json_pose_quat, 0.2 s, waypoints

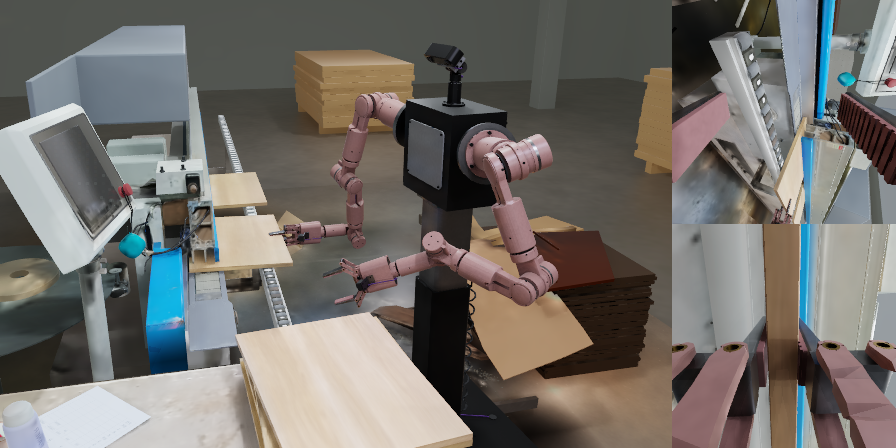R 379 -568 30, 100 1 3, -3 0 100, 15. L 397 140 132, 82 -44 -37, 33 -17 93, 80. Camera 935 1679 923, -32 -88 -34, -94 34 0
{"right": {"position": [0.379, -0.568, 0.030], "rotation": [0.506, 0.489, 0.496, 0.509], "gripper": 0.015}, "left": {"position": [0.397, 0.140, 0.132], "rotation": [0.482, 0.709, 0.427, 0.287], "gripper": 0.080}}

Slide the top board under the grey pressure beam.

{"right": {"position": [0.378, -0.570, 0.030], "rotation": [0.502, 0.490, 0.499, 0.510], "gripper": 0.000}, "left": {"gripper": 0.081}}
